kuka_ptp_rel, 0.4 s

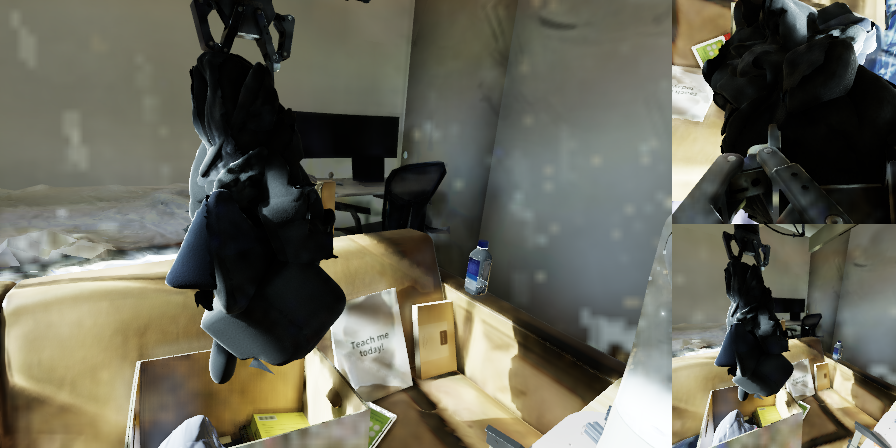R joints 17 3 15 -82 -1 84 32, 477 290 820, -1 -1 -100, -2 100 -1, 59. Camera -38 457 762, 81 -51 -28, -53 -85 2

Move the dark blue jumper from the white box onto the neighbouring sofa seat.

PTP_REL {A1 -0.13, A2 0.05, A3 0.14, A4 0.09, A5 -0.02, A6 -0.04, A7 0.03}
GRIP(20.1)
